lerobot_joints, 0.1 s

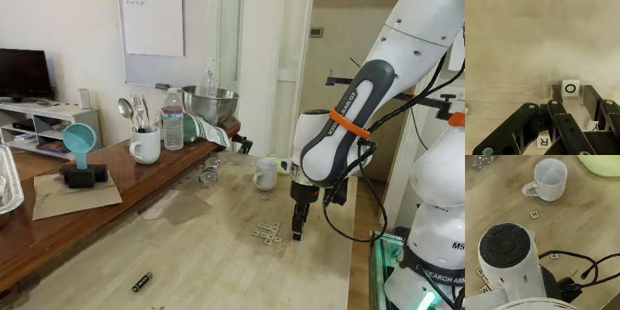R joints -36 -13 31 -173 20 162 -26, 294 -58 19, 0 0 -100, -1 100 0, 31. Camera 223 634 518, 35 -86 -38, -92 -39 5
{"j1.pos": -36.1, "j2.pos": -12.5, "j3.pos": 31.4, "j4.pos": -173.2, "j5.pos": 20.0, "j6.pos": 161.9, "j7.pos": -25.7, "grip.pos": 35}

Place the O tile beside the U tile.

{"j1.pos": -36.7, "j2.pos": -11.2, "j3.pos": 31.9, "j4.pos": -173.3, "j5.pos": 19.3, "j6.pos": 163.3, "j7.pos": -25.2, "grip.pos": 35}
